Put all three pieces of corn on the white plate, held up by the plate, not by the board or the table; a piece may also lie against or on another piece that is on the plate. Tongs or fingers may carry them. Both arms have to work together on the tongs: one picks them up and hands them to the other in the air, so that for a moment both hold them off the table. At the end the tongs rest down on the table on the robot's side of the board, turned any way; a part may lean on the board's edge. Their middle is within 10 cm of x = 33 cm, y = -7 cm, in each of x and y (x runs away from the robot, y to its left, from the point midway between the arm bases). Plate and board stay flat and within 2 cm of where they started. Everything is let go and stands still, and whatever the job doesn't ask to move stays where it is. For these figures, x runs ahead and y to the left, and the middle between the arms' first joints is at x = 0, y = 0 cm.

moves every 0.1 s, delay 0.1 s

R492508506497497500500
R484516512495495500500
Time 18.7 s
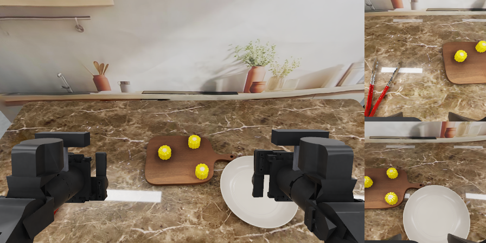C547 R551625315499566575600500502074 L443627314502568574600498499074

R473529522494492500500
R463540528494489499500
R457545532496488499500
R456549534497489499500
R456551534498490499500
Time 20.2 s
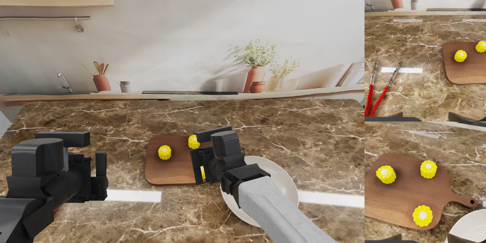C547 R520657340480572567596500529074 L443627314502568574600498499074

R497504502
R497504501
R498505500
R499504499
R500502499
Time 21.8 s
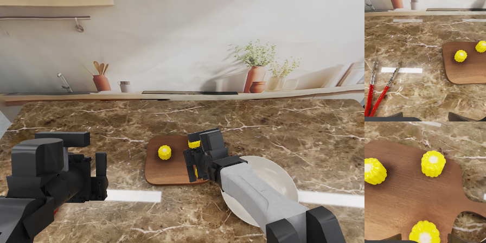C547 R516674348482579559596500530074 L443627314502568574600498499074

R499501503
hold
R502501498
R502501498
R502501498
R502501498
R501501498
R501501498
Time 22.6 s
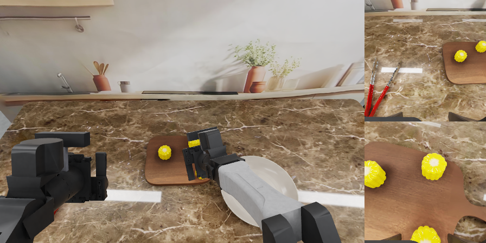C547 R516674349482578559596500530074 L443627314502568574600498499074

hold
hold
hold
hold
hold
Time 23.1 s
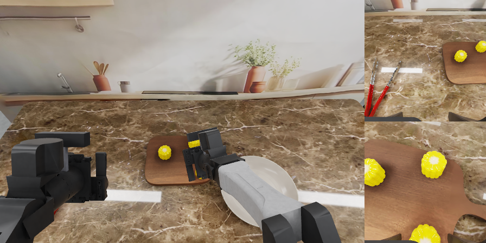C547 R516674349482579559596500530074 L443627314502568574600498499074

R500499501501500500460
R500499501501500500460
R500499500501500500460
R500499500501500501461
R500499500501500501462
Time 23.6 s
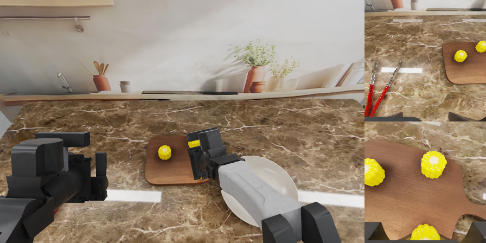C547 R516674349482579559596499530039 L443627314502568574600498499074

R499500500500500501462
R499499500500500501462
R501487500503500501490
R501474500506500502490
R513458496509503503490
R525443492512505504490
R547448485511510503490
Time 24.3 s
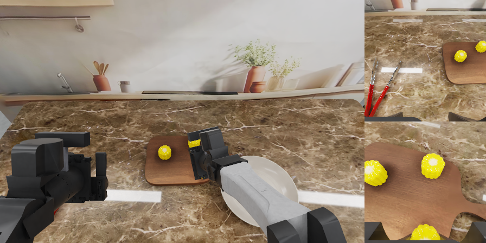C547 R517667346482576562596499529039 L443627314502568574600498499074

R567462481508515502490
R579483476503518501490
R581497472500519500490
R577502470499519500490
R573499471500519500490
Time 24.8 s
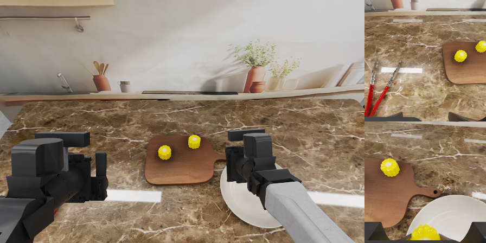C547 R547659337497573569600499505039 L443627314502568574600498499074

R565502475500518500490
R559508478498516501490
R541523484494512501490
R528534487491508502490
R513539492489504502490
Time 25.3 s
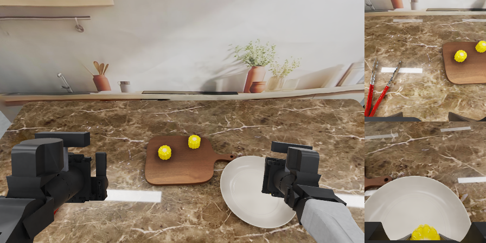C547 R570662329511575565599499484039 L443627314502568574600498499074

R505543493488502502490
R502534494490501502490
R502524496493501502490
R502513498497501501526
R502507499498501501526
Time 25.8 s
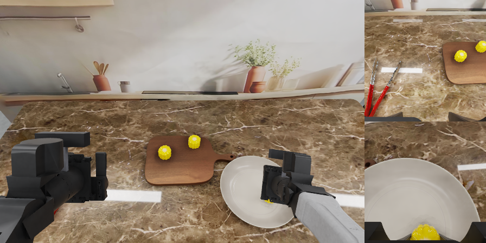C547 R570675327510582556599499483039 L443627314502568574600498499074

R502504500499501501525
R502503499499501500506
R502503499
R502503499
R502503499
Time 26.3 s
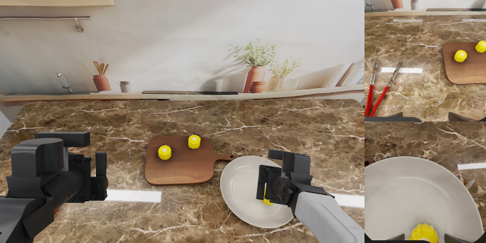C547 R570675327510582556599499483064 L443627314502568574600498499074

R502503499
R502501500
R502500500
R502500500
hold
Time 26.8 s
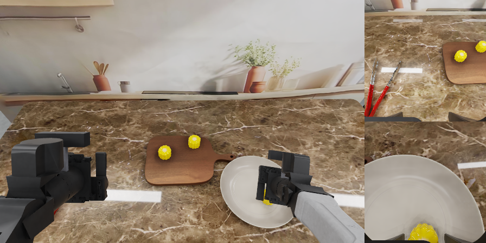C547 R570676327510583555599499483064 L443627314502568574600498499074

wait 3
R499485497504500500500
R498470494509499499500
R487450497514496498511
R476434503519493498511
R458447522515488499506
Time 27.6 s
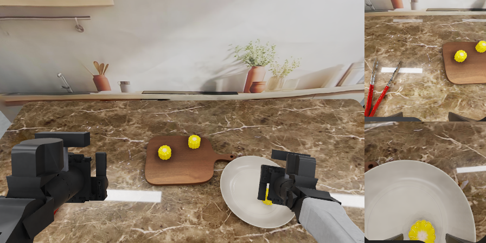C547 R570664327511576564599499483076 L443627314502568574600498499074

R441469534509483500500
R432489546503481500500
R432499548500482501500
R435502548501484501500
R436500548502486501500
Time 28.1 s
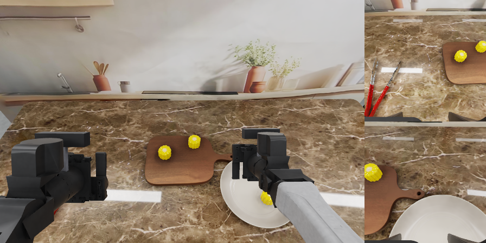C547 R546658346496571571600499506074 L443627314502568574600498499074

R436498547503487501500
R434497548504487501500
R440498541504489501500
R446500535503490501500
R458501525502493501500
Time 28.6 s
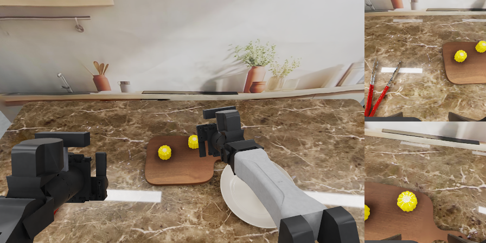C547 R521658366484565574597499522074 L443627314502568574600498499074

R467502519501494501500
R479502508500496500500
R487502501
R492502496
R493501496
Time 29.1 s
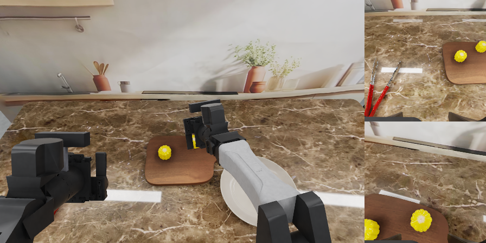C547 R515658372481563575597499526074 L443627314502568574600498499074

R493501496
R493501496
R493501496
R494501497
R497501498
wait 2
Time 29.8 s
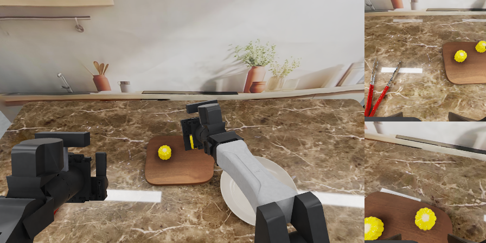C547 R513658371480564574596499527074 L443627314502568574600498499074

hold
R499510508499500500500
R497520514
R496529519498500500500
R497535518497500499500
R497529518
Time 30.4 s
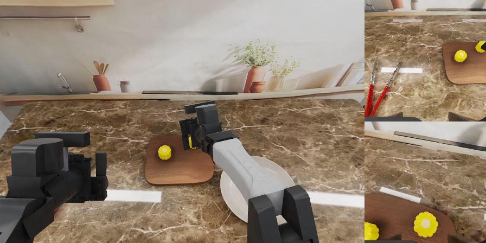C547 R512667376481566572596499527074 L443627314502568574600498499074

R497521517
R498511513501500501500
R499505512
R500501508
R500499506
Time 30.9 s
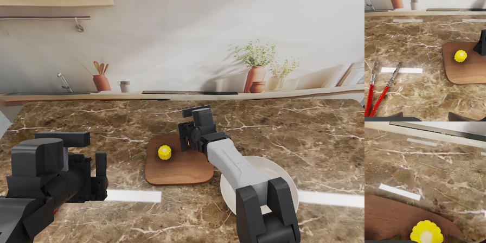C547 R510674380481568571596499527074 L443627314502568574600498499074

R500498503
R501498503
R501499503
R501499503
R500499503
R500499503
R500499502
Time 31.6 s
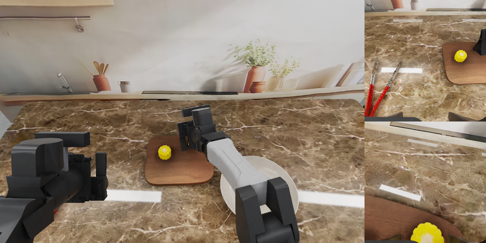C547 R510674381480567571596499528074 L443627314502568574600498499074

hold
hold
hold
hold
hold
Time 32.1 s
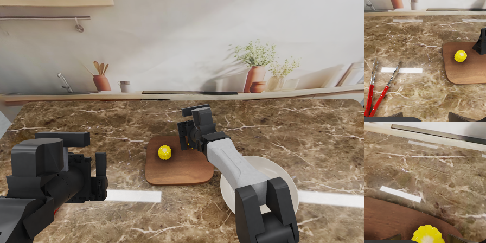C547 R510673381480566572596499528074 L443627314502568574600498499074

R500501499499501499460
R500501499499501499460
R501501499499501499460
R502501500499501499460
R502501499499500499461
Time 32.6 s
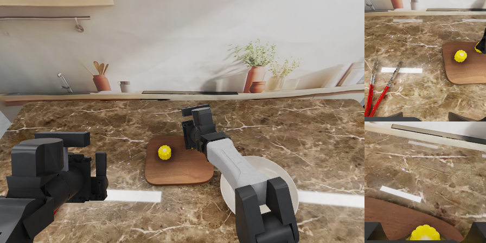C547 R510673381479566572596500528040 L443627314502568574600498499074

R501501499499500499461
R501501498499500499461
R502489498501501500490
R503478498503501501490
R511462493505502501490
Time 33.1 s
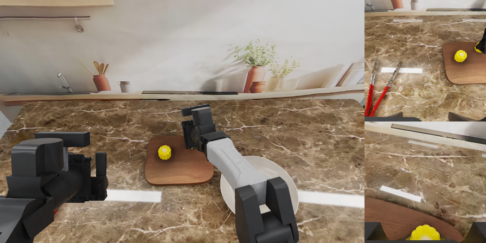C547 R510673381480567572596500528040 L443627314502568574600498499074

R518446487507503502490
R537442475507506502490
R553442469508508502490
R565454465508511502490
R568468465507512501490
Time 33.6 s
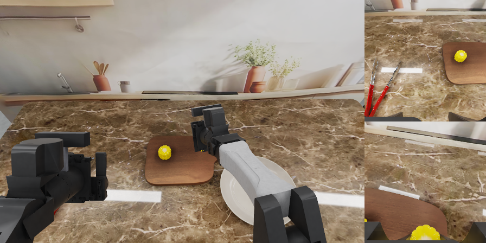C547 R524662369485567573598499521040 L443627314502568574600498499074

R565478464507512501490
R562482463507512501490
R559482464508512501490
R557479467509512500490
R549487474508511500490
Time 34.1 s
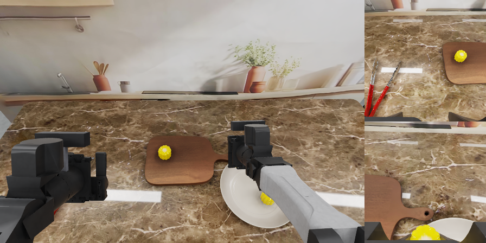C547 R550663351499568573600499503040 L443627314502568574600498499074

R541497478506510500490
R527511485502507500490
R517522489499504500490
R508521496498502500490
R504523500497501500490
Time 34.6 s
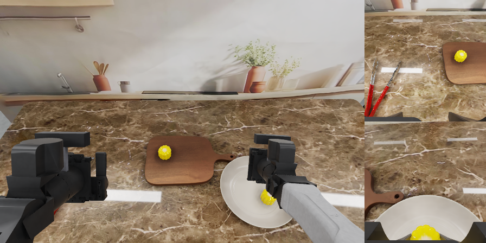C547 R562668345506569572600499493040 L443627314502568574600498499074

R503522500497501501490
R503516500498501500490
R503505502501501500525
R503498503503500500525
R503497503503500500524
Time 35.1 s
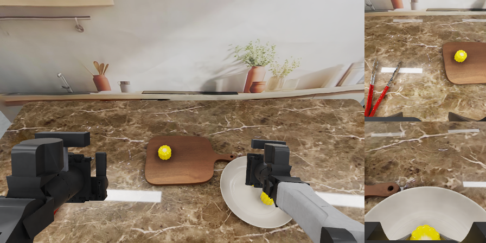C547 R562675344505574567600499493058 L443627314502568574600498499074

R503497503503500500506
R502497502
R502497502
R502498502
R501499500
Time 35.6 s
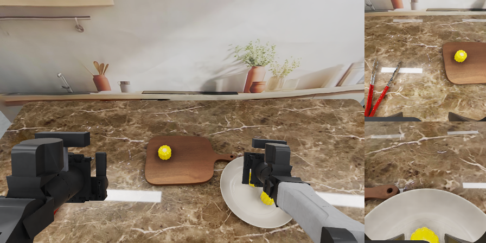C547 R562675345506572569600499492064 L443627314502568574600498499074

hold
R499501497
R499500498
R499498499
R499498500
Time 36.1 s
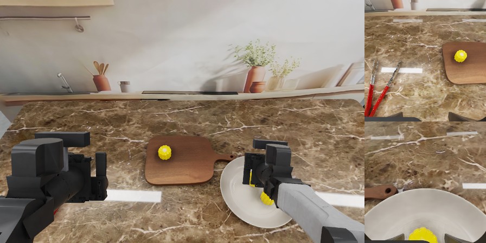C547 R563675344506572569600499492064 L443627314502568574600498499074

R499498500
R499498500
R500498500
R499498500
R499498500
R499498500
R499498500
R499498500
R500498500
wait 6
R499485496503500500500
R498470492507500500500
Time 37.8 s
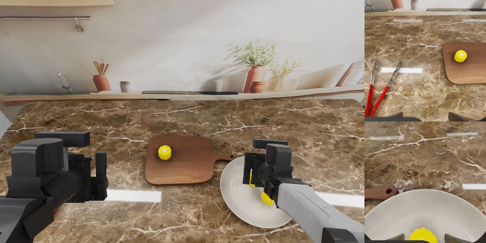C547 R563674344506572570600499492064 L443627314502568574600498499074

R484452491510497500510
R470442495512493500510
R447459504507487500506
R427482510501483500500
R419503515495481500500
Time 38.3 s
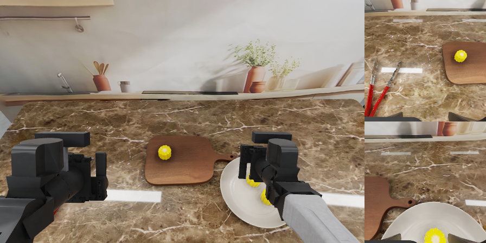C547 R545654344495560580600499507074 L443627314502568574600498499074

R419511519493482499500
R423515520492484499500
R424514520493485498500
R423513519494485498500
R423512519495486499500
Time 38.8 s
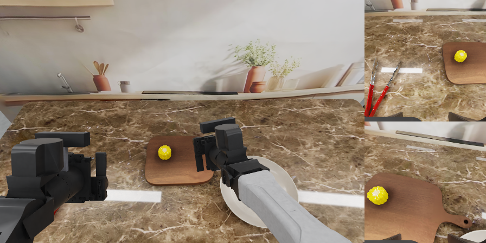C547 R515655352477563574595499530074 L443627314502568574600498499074

R430513517496488499500
R437515515497490499500
R452516511497493499500
R462516509497495499500
R479515506497497498500
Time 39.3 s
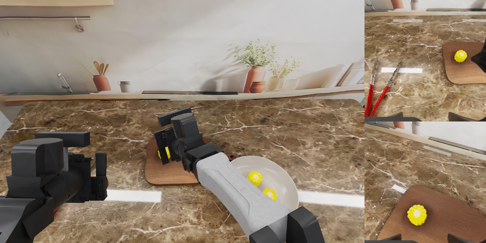C547 R489655359466563570590499545074 L443627314502567574600498499074

R490514504497499498500
R497513502497500498500
R498513502497500498500
R497513503497500499500
R497512503
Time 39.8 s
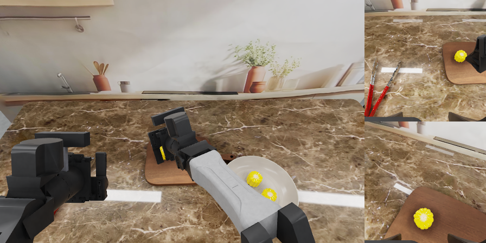C547 R488655359466563569589499545074 L443627314502567574600498499074

R498512502
R499509500
R499504499
hold
R498497501
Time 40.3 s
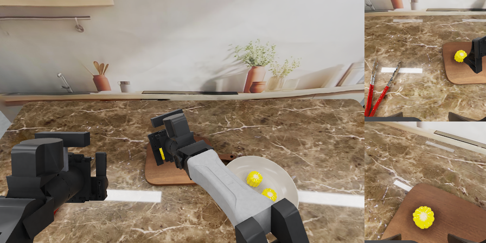C547 R488659359467566567589499545074 L443627314502567574600498499074

R498497501
R499497501
R499498500
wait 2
R496509506
R492519512499500499500
R489528518
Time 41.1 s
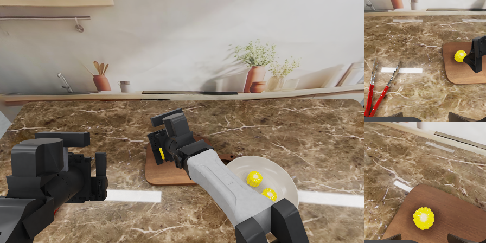C547 R486661362466565568589499545074 L443627314502567574600498499074

R489534519498500499500
R491532516
R493525515499501499500
R494516513
R495510511
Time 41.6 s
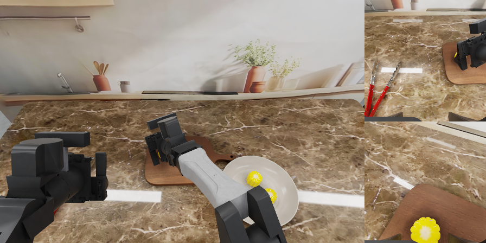C547 R483672367467568565589499546074 L443627314502567574600498499074

R497505507
R499503504
R500503503
R500503502
R500503502
R500503502
R500503502
R500502502
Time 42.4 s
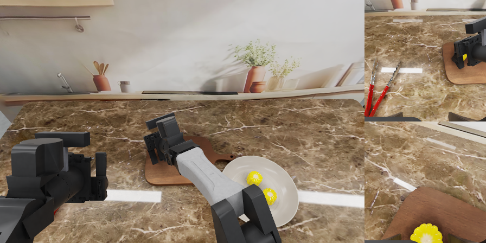C547 R482673368467568566589499546074 L443627314502567574600498499074

R501501502
hold
R501498502
R500498501
hold
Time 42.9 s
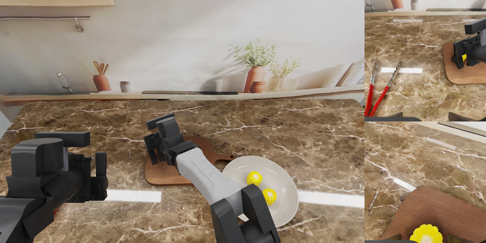C547 R482674368467568566589499545074 L443627314502567574600498499074

hold
hold
R500500500499500500460
R500500500499499500460
R501500499499499500460
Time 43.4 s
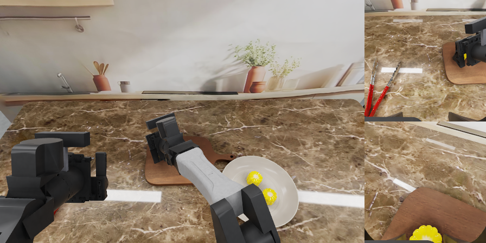C547 R482672369467567567589499545041 L443627314502567574600498499074

R502503497499499499460
R502504497498499499461
R502504497498500499461
R502504497498500499461
R503491498501500500490
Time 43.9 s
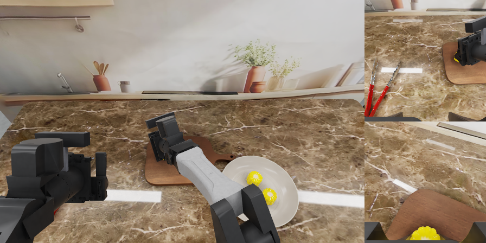C547 R482673369467567566589499545040 L443627314502567574600498499074

R503479498503500501490
R512463493505501502490
R522446488506502503490
R540443479506505503490
R555443476508507504490
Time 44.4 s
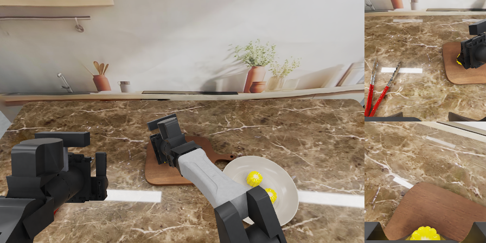C547 R486668363468568565590499545040 L443627314502567574600498499074

R569456473507510503490
R573469473506512502490
R570478474506512502490
R567482471507512502490
R566480471509513502490
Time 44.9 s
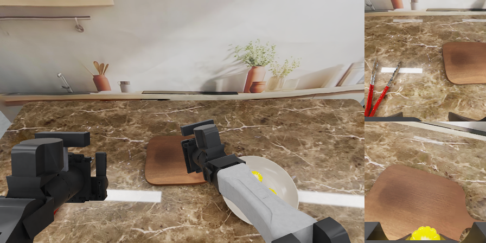C547 R515662348479569569595499530040 L443627314502567574600498499074

R567477472510514502490
R565476475512514502490
R564477477513515502490
R555490479509514501490
R548501482506512500490
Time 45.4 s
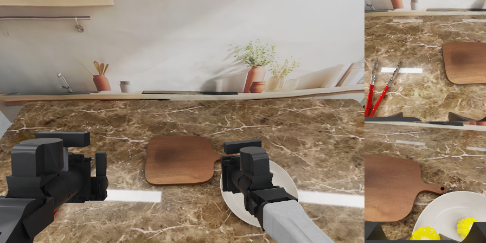C547 R544661333494566575600499509040 L443627314502567574600498499074

R532514489501508500490
R522523493497506500490
R511523499496503500490
R506525501495501500490
R504521501496501500490
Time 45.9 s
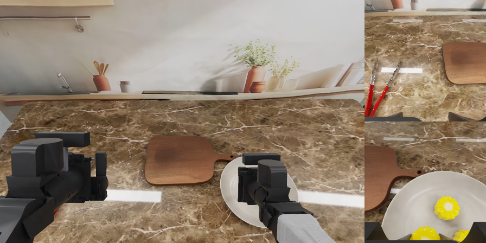C547 R550671329499571570600499502040 L443627314502567574600498499074

R504513502498501500490
R503503504501501500524
R503497505503501500524
R503497504503501500524
R503496504503501500506
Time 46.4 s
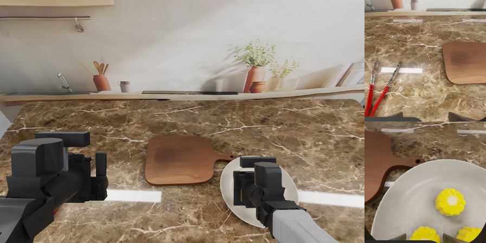C547 R551675328499574567600499502066 L443627314502567574600498499074

R503496504
R503496504
R503497503
R503498502
hold
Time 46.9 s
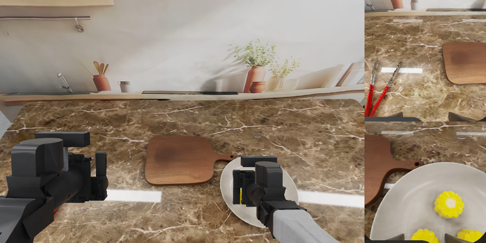C547 R551674330499573569600499502064 L443627314502567574600498499074

hold
hold
R500501498
R500501498
hold
